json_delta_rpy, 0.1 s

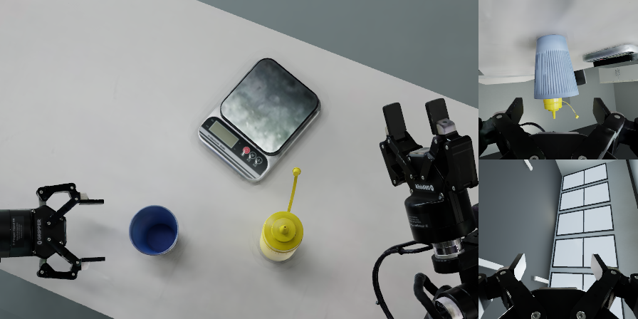R 533 -92 457, 69 64 34, 9 39 -92, 88. L 258 243 108, 47 -81 -34, 88 47 9, 88. Camera 212 -21 1247, 21 10 -97, 43 -90 0

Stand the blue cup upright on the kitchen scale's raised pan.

{"left": {"position": {"x": -0.8, "y": -0.4, "z": -2.8}, "rotation": {"roll": -0.1, "pitch": 0.9, "yaw": 0.0}}}
